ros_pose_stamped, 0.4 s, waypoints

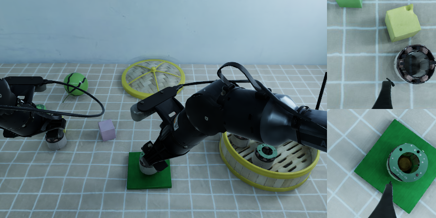R 346 18 100, 35 32 -88, 67 -74 0, 63. L 417 292 82, 48 0 -88, -3 -100 -1, 64. Camera 11 20 514, 75 -1 -67, -1 -100 1
right_pose: {position: {x: 0.3456, y: 0.0179, z: 0.0996}, orientation: {x: -0.905, y: -0.349, z: -0.228, w: 0.089}}
right_gripper: {position: 0.0631}
left_pose: {position: {x: 0.4174, y: 0.2916, z: 0.0821}, orientation: {x: -0.969, y: 0.013, z: -0.248, w: 0.001}}
left_gripper: {position: 0.0639}

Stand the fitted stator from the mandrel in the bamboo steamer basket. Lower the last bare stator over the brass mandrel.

right_pose: {position: {x: 0.3626, y: 0.0498, z: 0.0364}, orientation: {x: -0.902, y: -0.357, z: -0.226, w: 0.093}}
right_gripper: {position: 0.0641}
left_pose: {position: {x: 0.4454, y: 0.2885, z: 0.0260}, orientation: {x: -0.969, y: 0.009, z: -0.246, w: -0.001}}
left_gripper: {position: 0.0644}
